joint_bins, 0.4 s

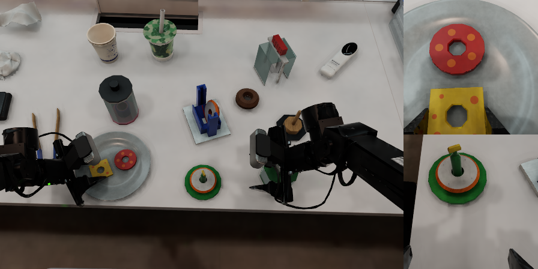R joints 12 90 51 -35 -43 -69, 272 -135 73, 4 69 -72, 100 -7 -1, 79. L joints 8 89 35 -16 42 63, 288 235 18, 33 -62 -71, -88 -47 0, 46. Camera 8 -6 737, 47 -1 -88, 1 -100 2

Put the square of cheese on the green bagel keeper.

128 128 128 128 128 128 233 127 119 132 116 128 127 121
